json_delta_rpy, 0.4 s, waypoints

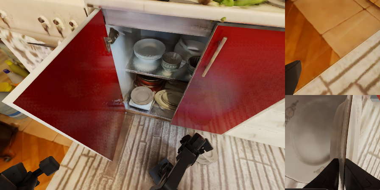R -18 -480 72, -23 -65 -72, -21 -69 69, 3. L 353 232 284, 76 2 -65, 3 -100 0, 86. Camera 61 -107 856, 48 -34 -81, -58 -82 0

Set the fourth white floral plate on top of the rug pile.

{"right": {"position": {"x": 1.8, "y": 4.3, "z": -20.7}, "rotation": {"roll": 1.6, "pitch": -0.8, "yaw": 0.0}, "grip": 0.21}, "left": {"position": {"x": 0.0, "y": 0.1, "z": 0.0}, "rotation": {"roll": 0.1, "pitch": -0.1, "yaw": 0.1}}}
